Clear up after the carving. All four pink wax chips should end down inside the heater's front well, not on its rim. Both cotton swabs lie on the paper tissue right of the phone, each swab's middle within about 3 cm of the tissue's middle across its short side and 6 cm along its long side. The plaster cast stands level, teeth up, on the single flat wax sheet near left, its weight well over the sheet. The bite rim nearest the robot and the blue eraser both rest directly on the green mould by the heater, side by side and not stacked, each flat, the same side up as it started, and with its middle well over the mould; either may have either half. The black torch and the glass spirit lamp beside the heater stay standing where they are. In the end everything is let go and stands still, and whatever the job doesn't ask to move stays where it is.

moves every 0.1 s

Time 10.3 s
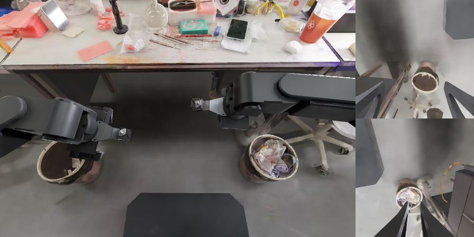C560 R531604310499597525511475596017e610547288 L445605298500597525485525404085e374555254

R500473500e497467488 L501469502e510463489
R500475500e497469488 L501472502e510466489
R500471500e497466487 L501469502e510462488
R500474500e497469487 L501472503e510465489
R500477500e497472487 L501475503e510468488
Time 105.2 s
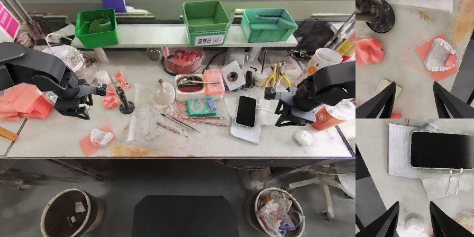C559 R580615315485599505527499596044e634524271 L424612324505600500512500401051e379532271

L507490534502490497488
L512491538503491497488e513507518
L514491538501489496488
L516493535502490495494
L513496533501489496500
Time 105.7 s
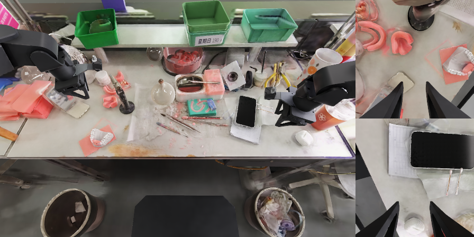C559 R580615315485599505527499596044e634524271 L421608337508600504536500407032e382532275

L513494536501486495500
L513501538502488496500
L515510532502492497500
L516525522501497498500
L518533515
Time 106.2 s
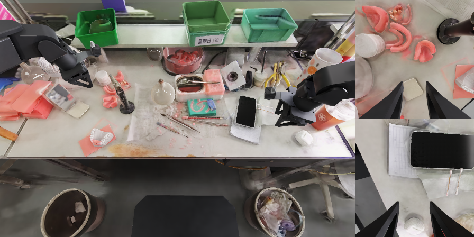C559 R580615315485599505527499596044e634524271 L419610350512599509553501415032e386534280

L517532507498503500500
L517528505498503500500
L518524505500503500500
L519525502499503500500
L521524500498504499500
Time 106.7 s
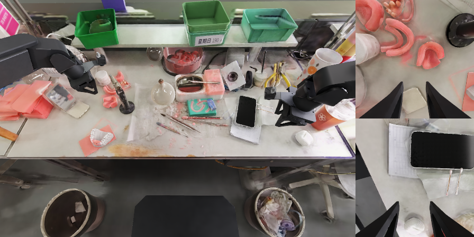C559 R580615315485599505527499596044e634524271 L418620351512599509553501415032e389539283

L520519502499504500500
L520516503499504500500e512514508
L520516501499504499500e512514508
L522515504500502498500
L521512504500503500500
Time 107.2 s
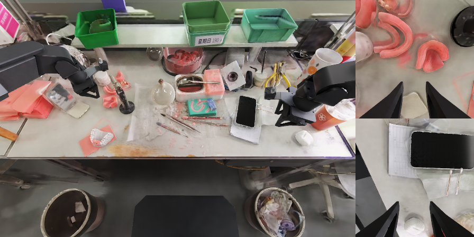C559 R580615315485599505527499596044e634524271 L418625351511599508553501415032e391542283

L522513504499504499500
L523512503499504499500
L521510503499503500500
L521507502500504499500
L521507503500504499500
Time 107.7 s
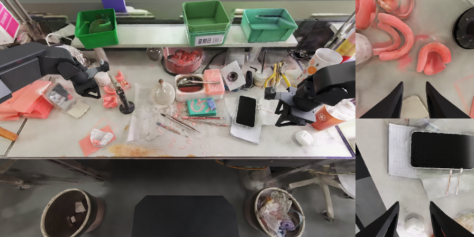C559 R580615315485599505527499596044e634524271 L418626351512599508553501415032e392543284

L521507502499504499500
L521506502499504499500
L517505502
L508503501
L501502499
